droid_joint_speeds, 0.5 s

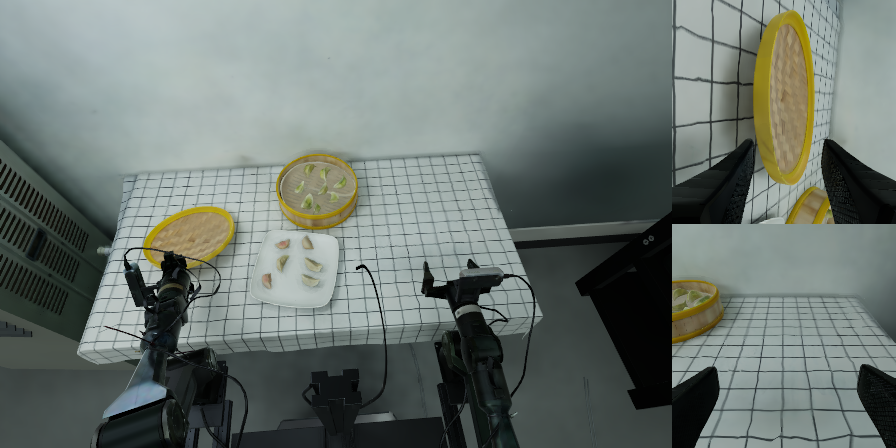R joints -3 -1 2 -1 18 1, 179 -295 158, 96 -2 -27, -2 -100 1, 99. L joints 15 51 -11 -3 -2 -83, 243 363 131, 78 24 -58, 59 3 80, 46. Camera -176 -9 916, 55 -3 -83, -8 -100 -2

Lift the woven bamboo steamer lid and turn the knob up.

[0.00, 0.00, 0.00, 0.00, 0.00, 0.00, 0.00, 0.10, 0.09, 0.13, 0.80, -0.29, -0.89, 0.54]
